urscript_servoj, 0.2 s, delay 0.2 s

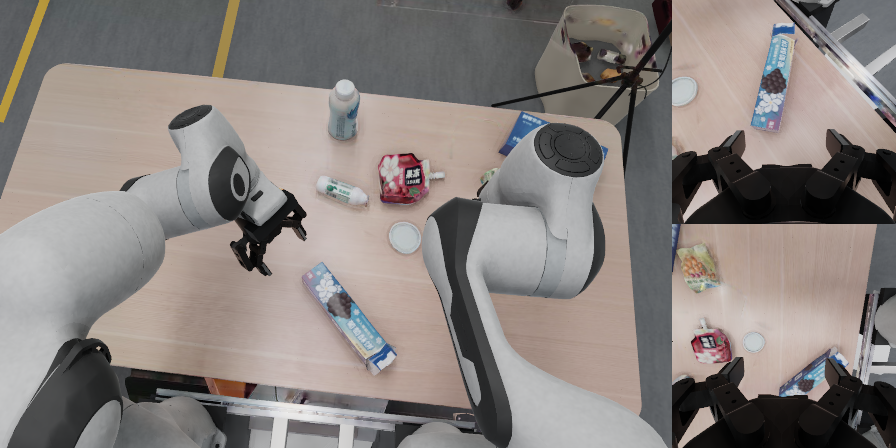R joints 1 -40 0 -153 1 113 46, 335 -241 315, 1 2 -100, -100 1 -1, 85. L joints -21 -7 8 -149 -32 123 89, 335 75 165, -33 -39 -86, -80 60 4, 85. Camera 53 -30 1119, 34 2 -94, 9 -100 2
servoj([0.0198, -0.7056, -0.0018, -2.6699, 0.0175, 1.9783, 0.8022]) # right
rq_move(0) # right
servoj([-0.3738, -0.1155, 0.1355, -2.5939, -0.5599, 2.1429, 1.5612]) # left
rq_move(0) # left

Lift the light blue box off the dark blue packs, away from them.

servoj([-0.4056, 0.0950, 0.1250, -2.4688, -0.6669, 2.0978, 1.7377]) # left
